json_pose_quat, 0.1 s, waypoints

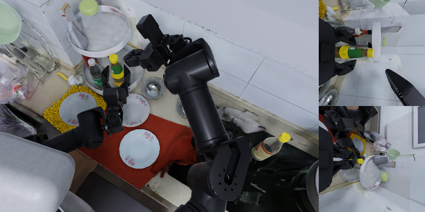R 541 132 320, -5 81 -58, 100 7 0, 0. L 557 210 197, 82 57 1, 57 -82 -1, 58. Camera 175 -227 974, 37 22 -90, 52 -86 0
{"right": {"position": [0.541, 0.132, 0.320], "rotation": [0.335, -0.605, -0.650, -0.315], "gripper": 0.000}, "left": {"position": [0.557, 0.210, 0.197], "rotation": [0.216, -0.672, -0.203, -0.678], "gripper": 0.058}}

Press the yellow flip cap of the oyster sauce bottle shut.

{"right": {"position": [0.541, 0.129, 0.318], "rotation": [0.336, -0.605, -0.649, -0.314]}, "left": {"position": [0.555, 0.210, 0.201], "rotation": [0.219, -0.668, -0.206, -0.681], "gripper": 0.070}}
